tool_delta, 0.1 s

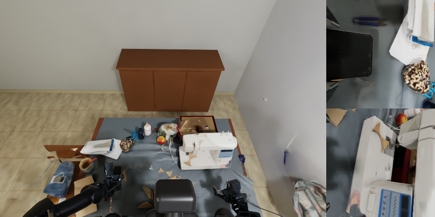R 370 1103 337, -21 57 79, 97 0 26, 107. L -314 1191 409, -9 82 57, 99 0 16, 79. Camera 1269, 1 76 65, 100 -1 0

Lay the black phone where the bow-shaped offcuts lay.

L522543521499500504485
